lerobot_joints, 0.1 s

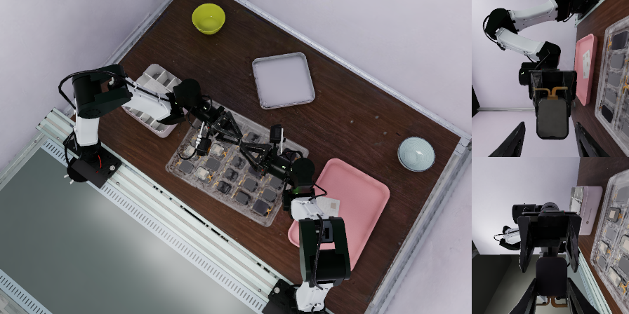R joints 39 112 47 65 -57 90, 256 -12 169, -10 99 0, 1 0 -100, 33. L joints -37 113 48 65 57 90, 269 17 172, -8 -100 1, 1 -1 -100, 56. Camera -17 -179 1175, 23 16 -96, 58 -81 0
{"right_j1.pos": 39.2, "right_j2.pos": 111.7, "right_j3.pos": 47.5, "right_j4.pos": 64.9, "right_j5.pos": -56.8, "right_j6.pos": 89.8, "right_grip.pos": 35, "left_j1.pos": -37.3, "left_j2.pos": 112.6, "left_j3.pos": 48.5, "left_j4.pos": 65.4, "left_j5.pos": 57.2, "left_j6.pos": 89.6, "left_grip.pos": 60}

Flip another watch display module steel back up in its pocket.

{"right_j1.pos": 39.2, "right_j2.pos": 111.7, "right_j3.pos": 47.5, "right_j4.pos": 64.9, "right_j5.pos": -56.8, "right_j6.pos": 89.8, "right_grip.pos": 24, "left_j1.pos": -37.3, "left_j2.pos": 112.5, "left_j3.pos": 48.0, "left_j4.pos": 65.3, "left_j5.pos": 57.2, "left_j6.pos": 89.7, "left_grip.pos": 60}
